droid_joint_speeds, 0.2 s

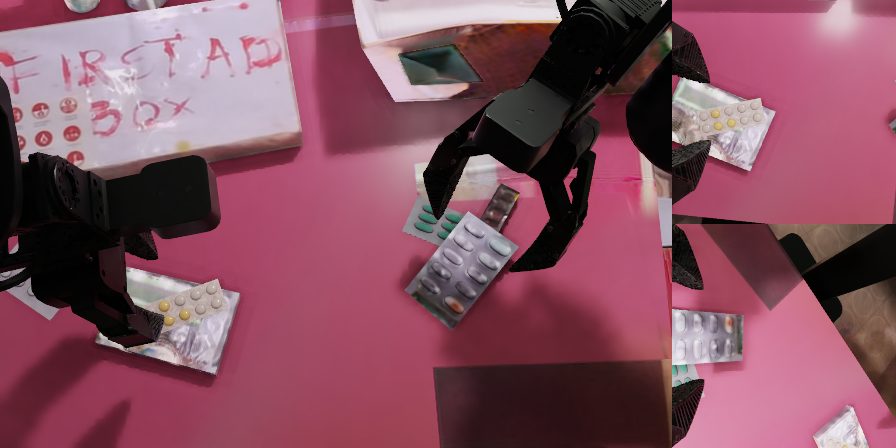R joints -66 -37 70 -76 -11 -15 98, 403 -124 62, -46 29 -84, 61 79 -6, 80. L joints 51 131 45 -128 81 50 -15, 353 168 73, 4 -21 -98, -98 -19 0, 55. Camera 156 -7 856, 32 1 -95, 3 -100 0

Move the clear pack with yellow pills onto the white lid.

[0.00, 0.00, 0.00, 0.00, 0.00, 0.00, 0.00, 0.16, 0.13, 0.19, 0.14, 0.09, 0.55, 0.11, 0.49, 0.48]
